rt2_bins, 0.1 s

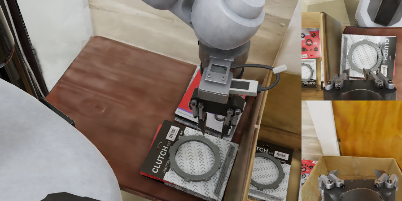R 417 -441 323, 76 32 -57, 39 -92 0, 90. L 361 -107 114, 1 -7 -100, -34 94 -7, 34. Camera -19 -247 731, 48 37 -80, 62 -79 0

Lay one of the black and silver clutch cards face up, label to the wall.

0 128 128 128 128 128 128 0 127 125 128 130 129 124 159
